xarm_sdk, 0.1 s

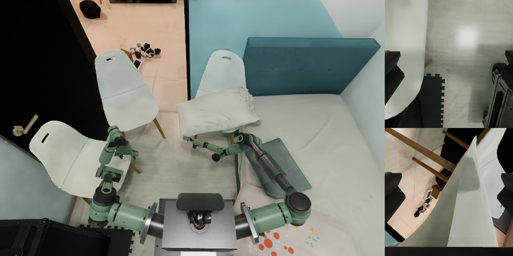R 635 81 -2, 53 77 -36, -26 56 79, 75. L 405 461 122, -2 2 -100, 2 -100 -2, 75. Camera -170 21 1353, 55 1 -83, 1 -100 -1
right.set_servo_cartesian([634.5, 81.2, -1.7, 114.8, 29.5, 158.2])
right.set_gripper_position(840)
left.set_servo_cartesian([404.9, 460.6, 121.7, -179.1, 1.3, 1.1])
left.set_gripper_position(850)

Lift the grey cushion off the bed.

right.set_servo_cartesian([633.8, 82.1, -1.7, 115.0, 29.0, 158.4])
right.set_gripper_position(850)
left.set_servo_cartesian([405.1, 460.7, 122.0, -179.0, 1.3, 1.1])
